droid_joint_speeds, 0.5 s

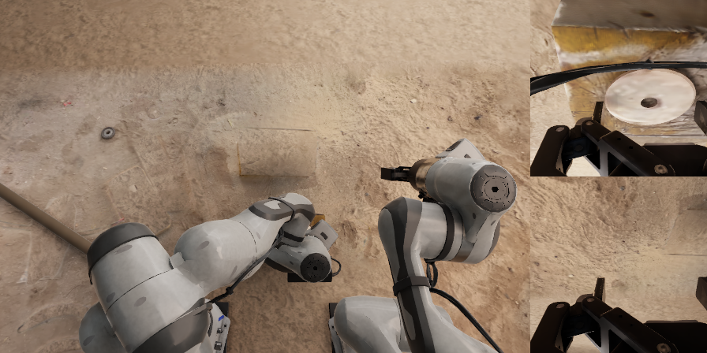R joints -5 -63 -8 -160 -4 126 -6, 349 -315 405, 48 -1 -87, 2 100 0, 87. L joints -54 -3 -1 -157 66 157 -115, 267 -76 104, 45 1 -89, -1 100 1, 88. Camera 0 10 1162, 41 3 -91, 1 -100 -3

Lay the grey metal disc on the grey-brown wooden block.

[0.00, 0.00, 0.00, 0.00, 0.00, 0.00, 0.00, 0.00, -0.11, -0.48, 0.01, -0.08, -0.68, -0.27, 0.66, 0.00]
